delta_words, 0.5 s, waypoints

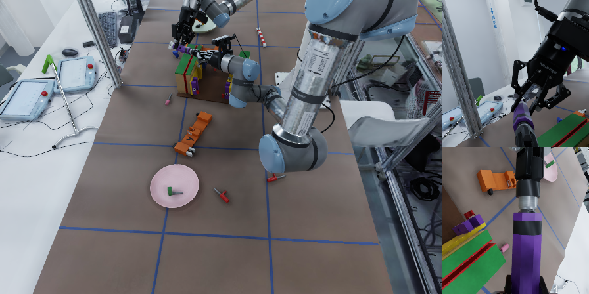R -203 782 1137, -31 72 -62, -60 -66 -45, 31. L -107 754 1050, -73 21 65, 68 18 71, 11. Camera 1026, 0 82 58, 100 0 0

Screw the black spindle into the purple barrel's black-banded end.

R right 0 close 31 L left 3 away 2 tipaway 8 ccw 3 tipright 7 close 11
